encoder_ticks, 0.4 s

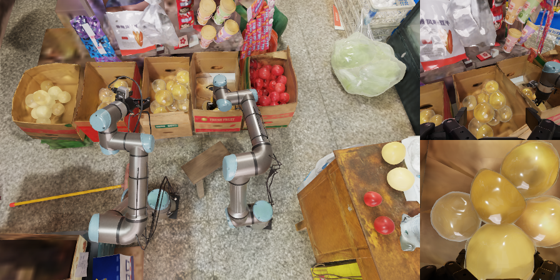R joints 106 -67 73 -93 -90 -180, 582 12 46, -5 -1 -100, 27 -96 0, 88. L joints 91 -121 86 -109 -104 -170, 376 371 479, 79 -22 -58, -27 -96 0, 87. Camera -326 -33 1596, 41 5 -91, 11 -99 0
3253,1284,2874,991,1028,4,88,3080,676,3024,807,870,111,87

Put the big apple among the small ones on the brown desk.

3255,1279,2895,967,1024,6,48,3080,676,3024,807,870,111,88
